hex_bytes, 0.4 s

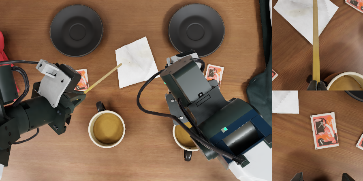R 75 571 50, -8 95 31, 95 -1 30, 34. L -163 557 41, 53 78 32, 76 -27 -60, 4. Camera 718, -6 99 10, 100 6 0

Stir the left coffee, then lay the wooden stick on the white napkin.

815A638687B86FB83A9FE9026B09667D493A994FFF
